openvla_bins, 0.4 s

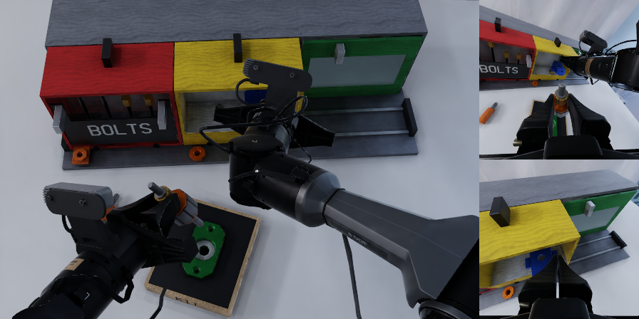R 60 -74 751, 20 -38 90, 97 22 -12, 0. L -90 51 611, 44 -52 73, 87 5 -48, 20. Camera 755, 0 -48 -88

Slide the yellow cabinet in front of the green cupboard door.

148 121 136 133 129 130 0 128 128 128 128 128 128 21
